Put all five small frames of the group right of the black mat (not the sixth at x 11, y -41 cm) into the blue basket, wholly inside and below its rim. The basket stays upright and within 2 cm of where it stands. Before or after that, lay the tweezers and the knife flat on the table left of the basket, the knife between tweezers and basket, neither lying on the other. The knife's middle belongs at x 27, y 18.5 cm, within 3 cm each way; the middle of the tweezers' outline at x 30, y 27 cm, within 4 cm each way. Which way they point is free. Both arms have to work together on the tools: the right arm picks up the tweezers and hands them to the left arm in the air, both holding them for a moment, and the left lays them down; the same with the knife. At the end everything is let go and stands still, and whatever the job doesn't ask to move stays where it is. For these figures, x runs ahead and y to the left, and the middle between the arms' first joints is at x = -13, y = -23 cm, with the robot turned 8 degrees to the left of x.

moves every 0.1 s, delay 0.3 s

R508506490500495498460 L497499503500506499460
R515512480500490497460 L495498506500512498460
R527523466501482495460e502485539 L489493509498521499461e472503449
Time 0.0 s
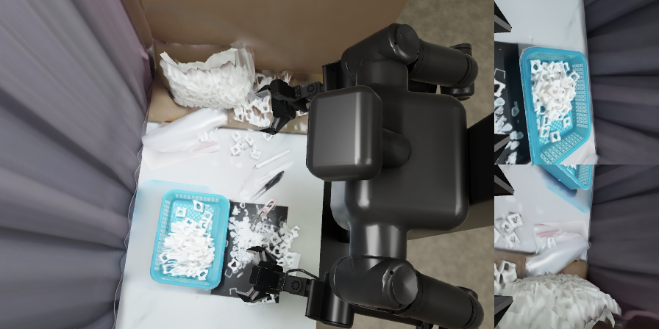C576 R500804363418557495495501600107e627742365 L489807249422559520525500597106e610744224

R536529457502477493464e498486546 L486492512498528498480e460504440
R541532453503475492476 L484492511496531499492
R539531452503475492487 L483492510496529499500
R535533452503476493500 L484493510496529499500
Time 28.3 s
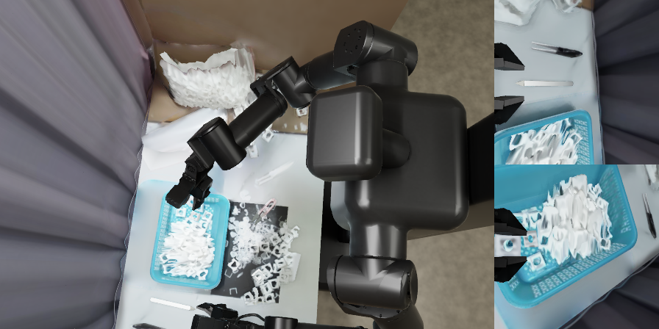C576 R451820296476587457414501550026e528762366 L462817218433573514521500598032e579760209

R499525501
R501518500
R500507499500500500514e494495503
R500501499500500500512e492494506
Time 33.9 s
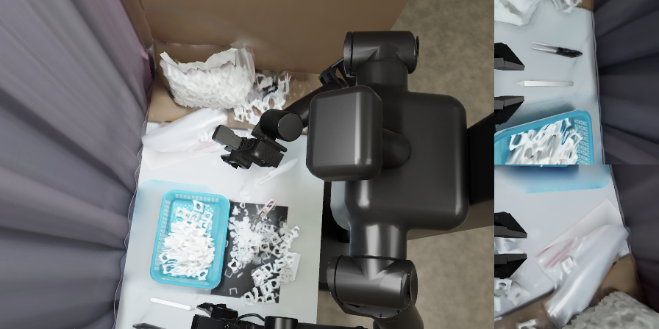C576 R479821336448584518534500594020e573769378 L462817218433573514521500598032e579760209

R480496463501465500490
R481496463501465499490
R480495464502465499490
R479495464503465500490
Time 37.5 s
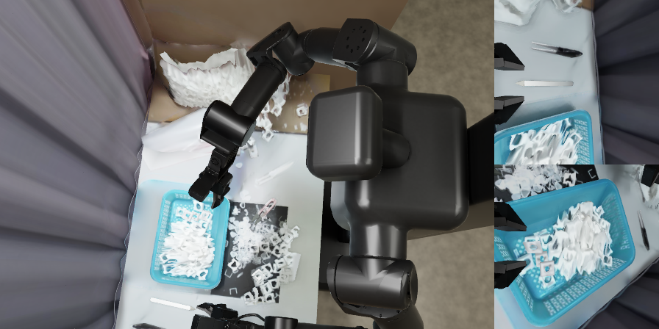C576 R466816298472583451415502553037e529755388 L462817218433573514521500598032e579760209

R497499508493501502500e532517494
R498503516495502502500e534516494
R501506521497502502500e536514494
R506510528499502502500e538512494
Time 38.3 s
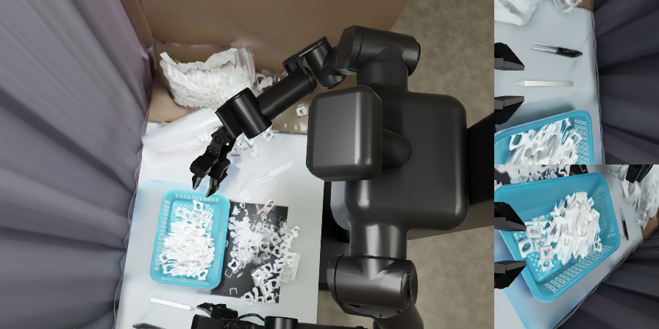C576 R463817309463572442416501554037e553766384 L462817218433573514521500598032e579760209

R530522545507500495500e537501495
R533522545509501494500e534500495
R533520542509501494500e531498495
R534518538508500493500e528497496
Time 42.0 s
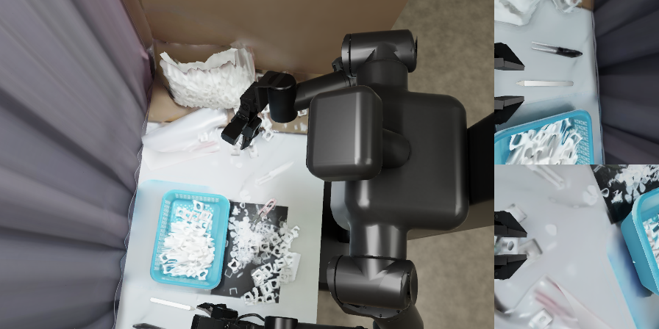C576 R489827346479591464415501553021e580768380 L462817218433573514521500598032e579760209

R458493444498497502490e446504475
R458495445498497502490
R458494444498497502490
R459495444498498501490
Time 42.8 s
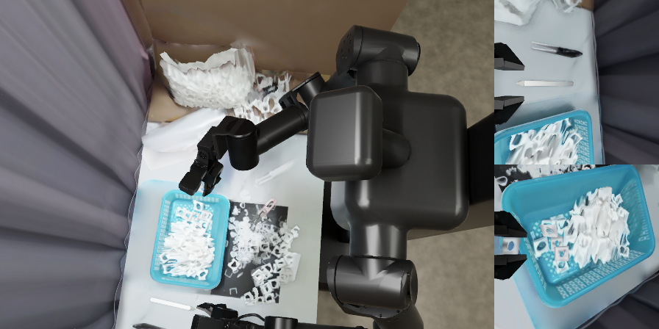C576 R460819305478588458412501548021e545769359 L462817218433573514521500598032e579760209

R492529494
R498524500
R500517500
R499507500500500500514
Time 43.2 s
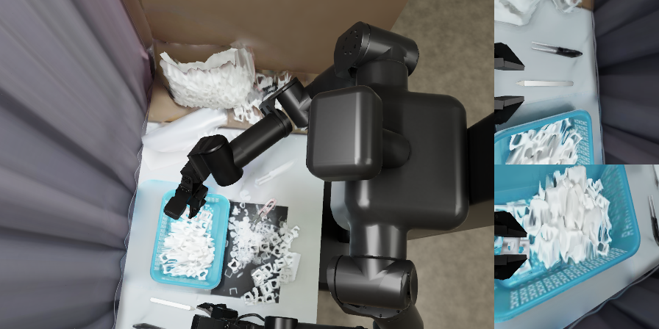C576 R450828292478587457411500546021e532765354 L462817218433573514521500598032e579760209

R500501500500500500512e493497510
R500485502500500501509e492496516
R499471508
R509461514499510501500
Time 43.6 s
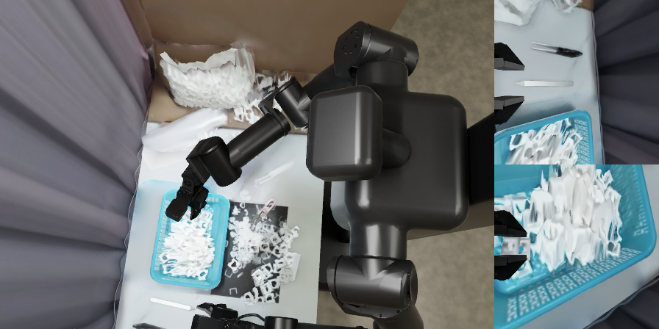C576 R450834291478587457411501546027e531764354 L462817218433573514521500598032e579760209

R518458524499522501500
R526476528498529501500
R529494528498533501500
R534505528497535499500
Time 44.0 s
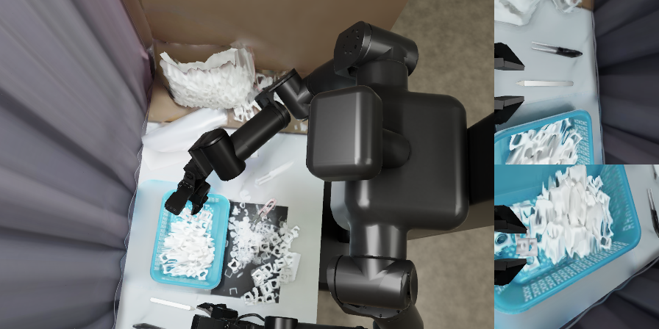C576 R452822297473588460417499556032e534765359 L462817218433573514521500598032e579760209

R535505527496534499500e551509491
R533504536498536500500
R537505542499540500500e558503503
R544508550499545500500e570499502
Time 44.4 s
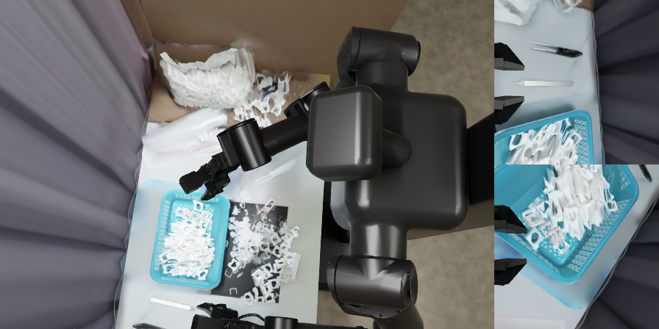C576 R462818308456586475450499586032e554771353 L462817218433573514521500598032e579760209

R551511558500549500500e578494500
R560518564500549499500e583487498
R563523559499543498500e575481496
R557523550500536498500
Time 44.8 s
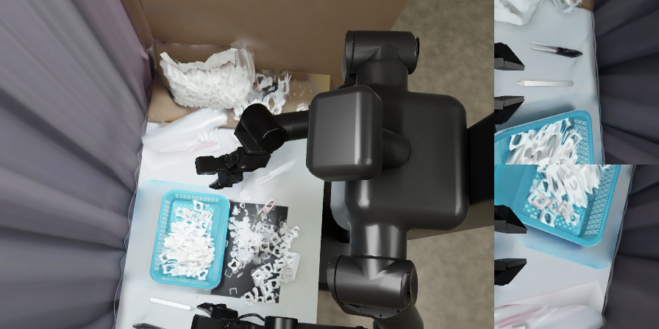C576 R471819320445584495491500600032e571772353 L462817218433573514521500598032e579760209

R551520547501534499500
R537522538500526500500e527487502
R525525529500517499500e512494506
R510520520501509499500
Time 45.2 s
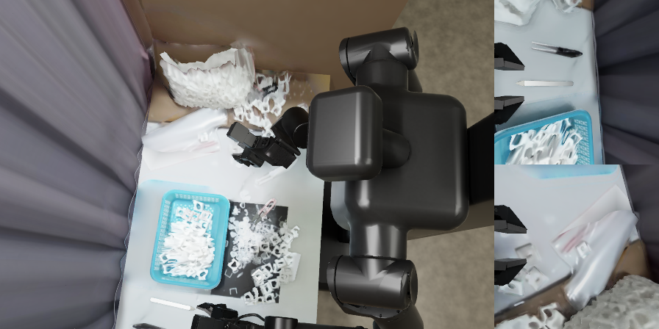C576 R492825343452583528551500586032e597766352 L462817218433573514521500598032e579760209

R501515510500503499500
R497507504e494504512
R498501502e496503512
hold
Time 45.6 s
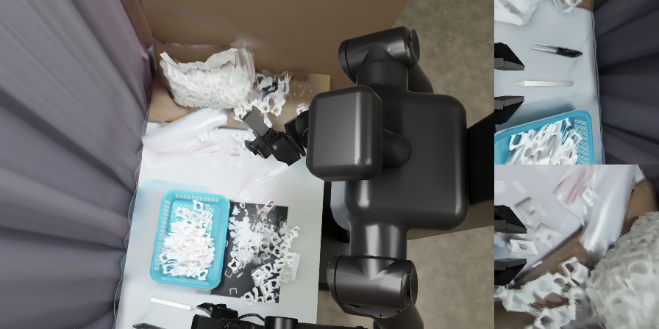C576 R500833354460583538568500573032e603763353 L462817218433573514521500598032e579760209

hold
hold
hold
R497505502
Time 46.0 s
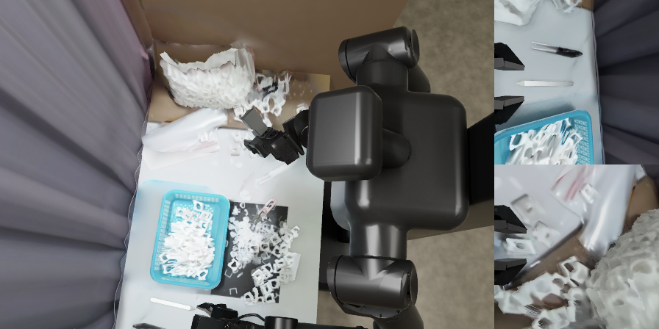C576 R500834355460583538569500573032e601764355 L462817218433573514521500598032e579760209

R495511504501501500500
R495511505
R495509503e490505520
R497505502e492504520
R497501502
hold
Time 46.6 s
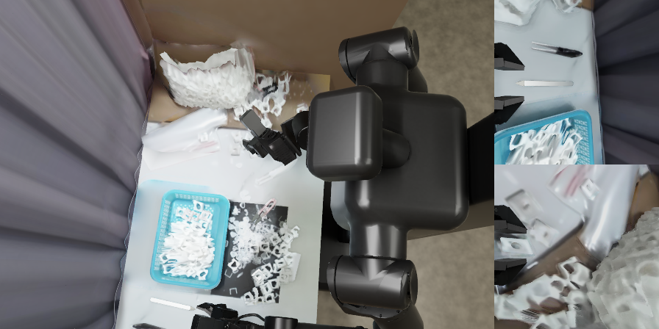C576 R498838356460583539570500572032e599765356 L462817218433573514521500598032e579760209

hold
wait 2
R500500500500500500468
R499500500500500500468
R499500500500500500480e497501511
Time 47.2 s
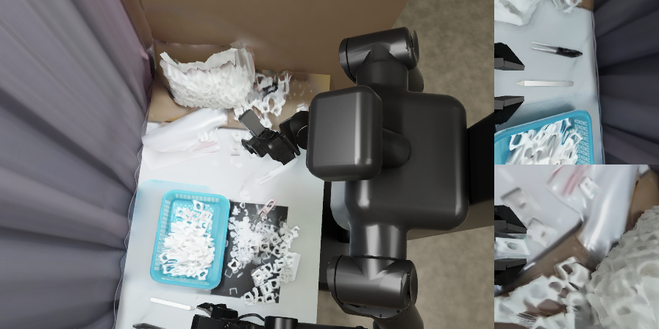C576 R498839356460583539569500572032e598766361 L462817218433573514521500598032e579760209

R500500500500500500485e497501511
R498488495500500501485
R497476487500500500485
R489463471499493500490e489503514
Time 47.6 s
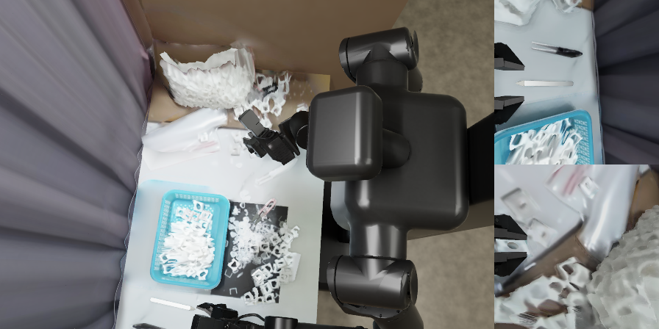C576 R497839356460583539570500572015e597766362 L462817218433573514521500598032e579760209

R482456458498485500490e481506518
R474465457499475501490
R472478457499469500490
R473489463500467500490
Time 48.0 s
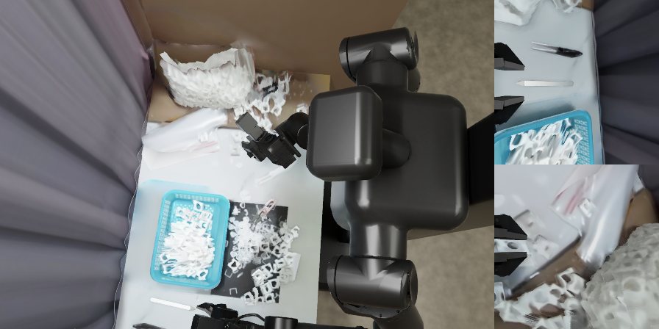C576 R495828348459584536564499577015e594767364 L462817218433573514521500598032e579760209

R471493466500468500490
R473496469501468499490
R472496469500468500490
R472496470501468500490
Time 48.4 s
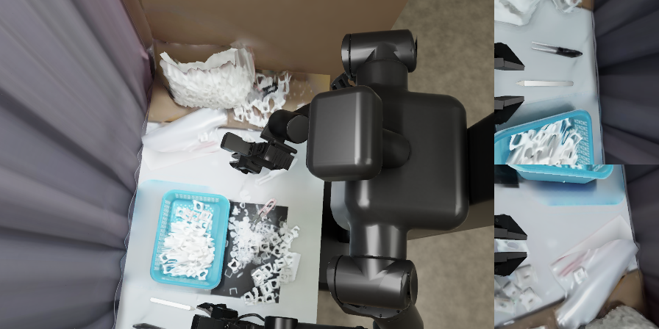C576 R485821330448585513525500597015e581769372 L462817218433573514521500598032e579760209

R473497470502468500490
R471495469501468500490
R471496471502468500490
R470496472503468501490
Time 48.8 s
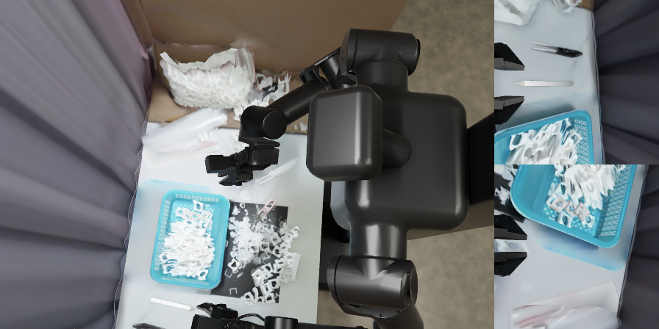C576 R476820315450586487476501597015e559769378 L462817218433573514521500598032e579760209

R471497472503468501490
R472508473503469501490
R472518474503470502490
R482527486504480502490
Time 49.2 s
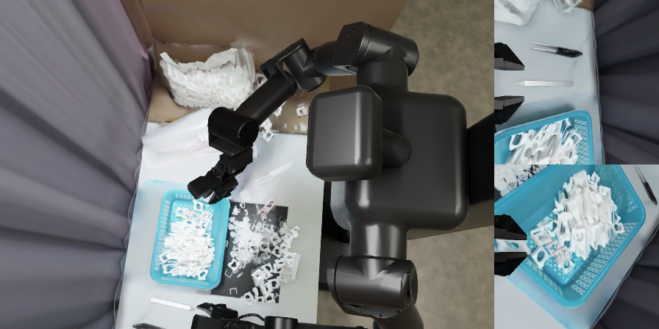C576 R467820300464587465434503575015e534761380 L462817218433573514521500598032e579760209

R488531497503491502490
R497528502501497500490
R500521504
R500510504501501500514
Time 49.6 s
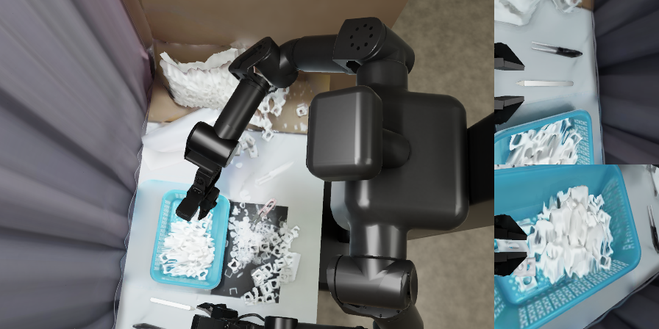C576 R458827290477587456412500547015e516750376 L462817218433573514521500598032e579760209

R501504503501501500512
R500489505500500500510
R502478506
R503463519
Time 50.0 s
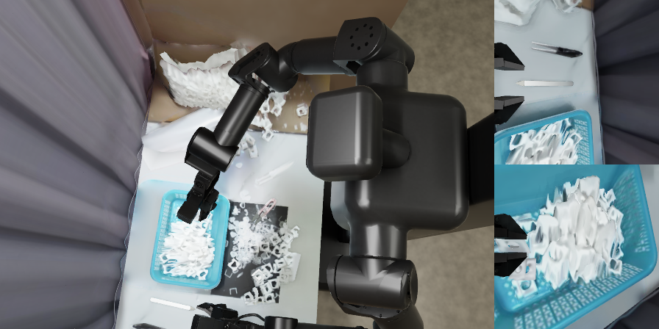C576 R458833290478588457411500546020e515750374 L462817218433573514521500598032e579760209

R509454529
R508466531
R508481526e514498527
R506495517e511502515
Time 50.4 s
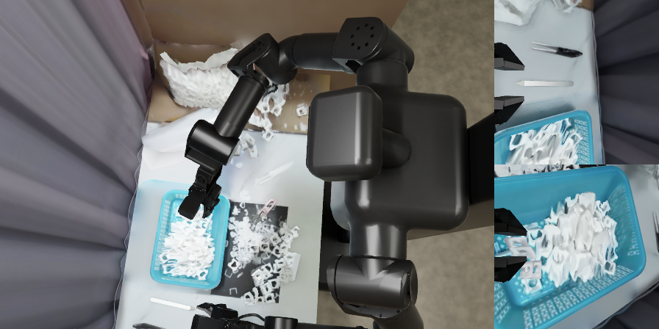C576 R461822294479588457411501545026e516748379 L462817218433573514521500598032e579760209

R503500507
R501502503
R500502504
R500502504
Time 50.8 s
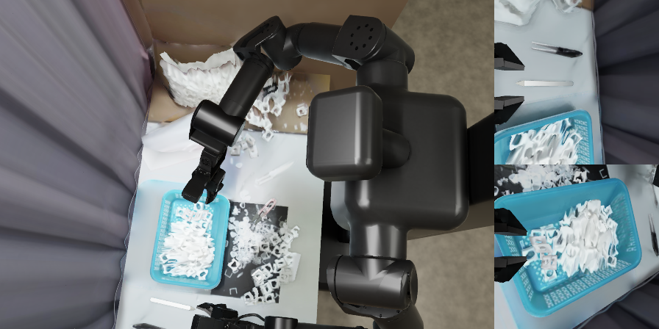C576 R463815301478587457411500545026e519747388 L462817218433573514521500598032e579760209

R500502504
R501501502
hold
hold
hold
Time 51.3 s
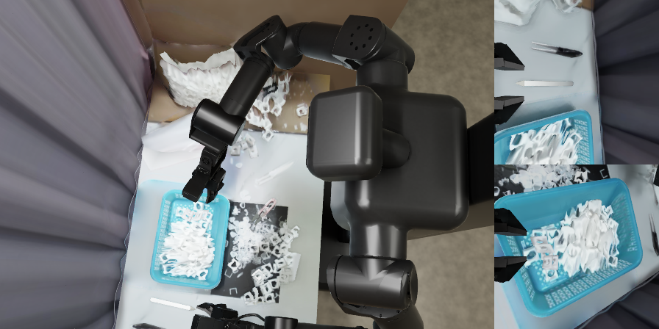C576 R464815302478587457411500545026e519747389 L462817218433573514521500598032e579760209

hold
hold
hold
hold
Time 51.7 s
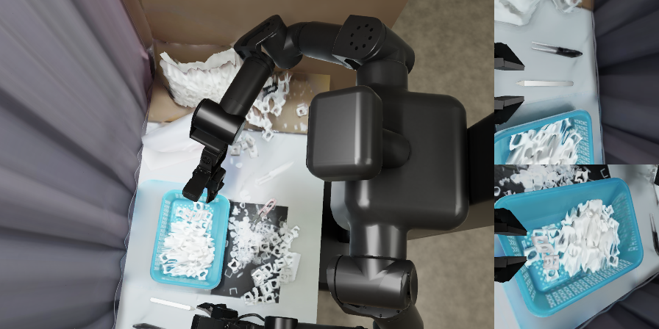C576 R464815302478588457411500545026e519747389 L462817218433573514521500598032e579760209

hold
hold
hold
hold
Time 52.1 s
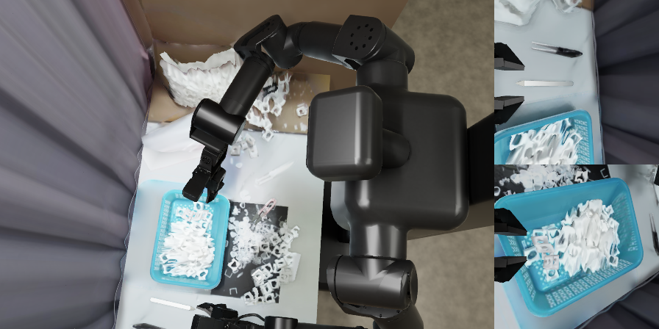C576 R464815302478587457411500545026e519747389 L462817218433573514521500598032e579760209

hold
hold
hold
hold
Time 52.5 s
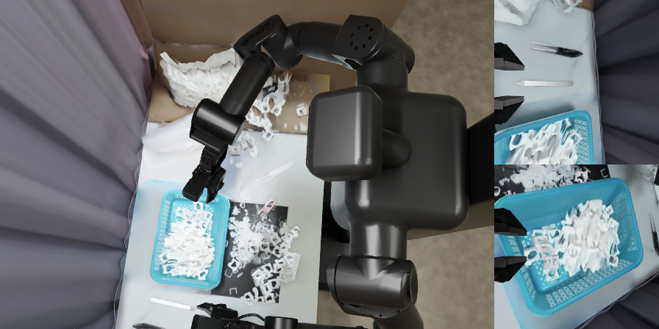C576 R464815302478587457411500545026e519747389 L462817218433573514521500598032e579760209

done
